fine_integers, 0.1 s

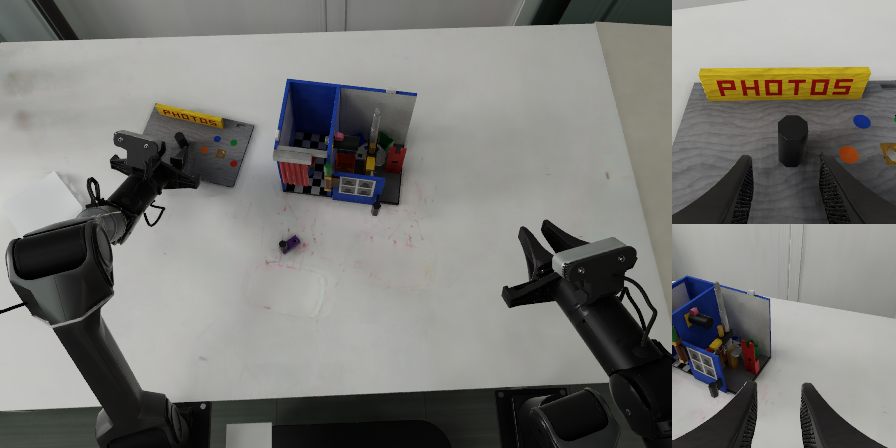R 223 -231 305, 89 25 -38, 27 -96 -1, 25. L 499 326 35, 83 -24 -50, -28 -96 -1, 38. Camera 4 38 957, 35 -2 -94, -3 -100 1
22251,-23145,30451,-24608,-3357,-16518,2481,49946,32616,3522,25842,-3731,14872,3800

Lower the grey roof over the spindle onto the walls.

22251,-23144,30453,-24583,-3352,-16542,2496,51039,32108,3226,25784,-3614,14945,3676
